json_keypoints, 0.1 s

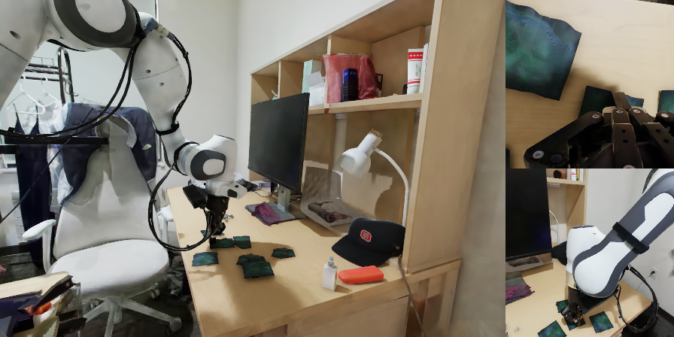R 539 147 19, -8 11 -99, 14 99 10, 0. Camera 191 -551 390, 58 80 -16, 81 -59 2
{"arm": {"points": [549.0, 134.0, 137.8, 538.0, 137.3, 18.0, 540.8, 157.3, 20.0]}}

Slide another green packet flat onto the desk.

{"arm": {"points": [542.9, 136.9, 136.0, 531.5, 140.0, 16.2, 534.4, 160.0, 18.1]}}
